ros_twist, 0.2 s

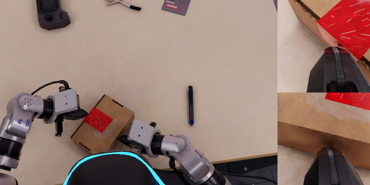R 228 -1 40, 32 82 -47, 92 -38 -4, 0. L 305 93 53, 4 -72 -70, -100 -4 -2, 0. Camera 31 -32 791, 40 -3 -92, -11 -99 -1

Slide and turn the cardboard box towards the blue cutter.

right_twist: {linear: {x: -0.040, y: -0.036, z: -0.001}, angular: {x: 0.06, y: -0.05, z: -0.07}}
right_gripper: {position: 0.000}
left_twist: {linear: {x: -0.003, y: -0.073, z: -0.003}, angular: {x: 0.09, y: 0.04, z: -0.17}}
left_gripper: {position: 0.000}
